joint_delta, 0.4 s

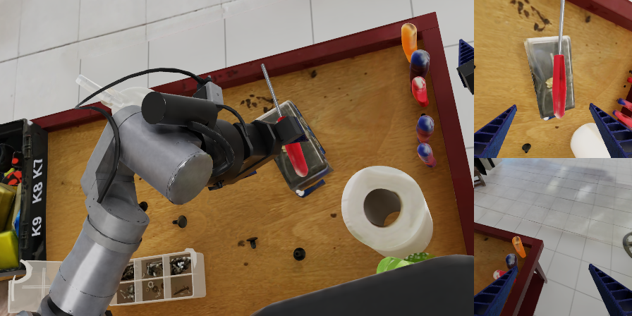R joints -10 -8 -6 -139 -14 86 -92, 439 -220 166, 81 12 -58, 15 -99 0, 103. L joints -50 49 -38 -102 64 84 31, 411 128 83, 20 -24 -95, 10 -96 26, 103. Camera 131 -71 860, 34 30 -89, -24 -89 -39

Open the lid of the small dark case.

L334418370604473593456500
